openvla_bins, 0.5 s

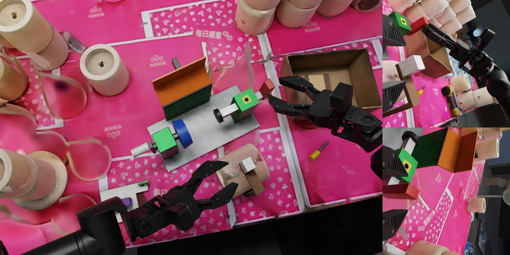R 239 -107 885, -70 -41 58, 62 -76 20, 56. L 96 122 811, 81 -44 39, 40 90 18, 58. Camera 1021, 0 -25 -97

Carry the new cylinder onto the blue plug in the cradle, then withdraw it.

128 128 128 128 128 128 129 139 120 120 65 154 118 138
